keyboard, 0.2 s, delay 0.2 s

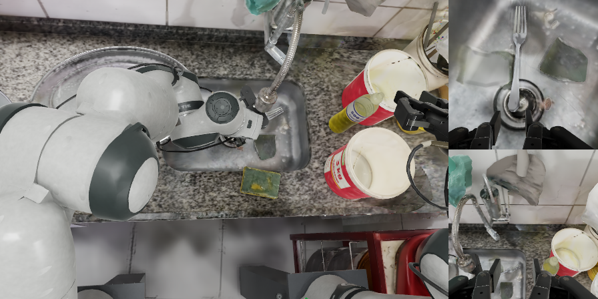R 403 490 231, -3 69 72, 100 0 4, 45. L 184 1003 331, 24 95 19, 49 5 -87, 34. Camera 1084, 15 96 25, 99 -16 0

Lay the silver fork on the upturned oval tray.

R> x1 L> d6 f10 w5
